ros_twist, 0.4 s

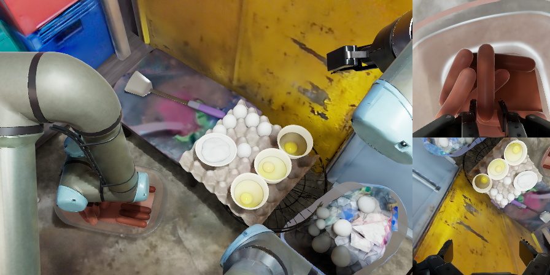R 371 -264 727, 48 -1 -88, -2 100 -2, 87. L 396 339 44, -12 7 -99, 90 -42 -14, 31. Camera -17 16 1232, 46 -3 -89, -4 -100 1

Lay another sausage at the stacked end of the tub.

right_twist: {linear: {x: 0.000, y: 0.000, z: 0.000}, angular: {x: 0.00, y: 0.00, z: 0.00}}
right_gripper: {position: 0.087}
left_twist: {linear: {x: 0.001, y: -0.001, z: -0.003}, angular: {x: 0.00, y: 0.00, z: 0.00}}
left_gripper: {position: 0.020}
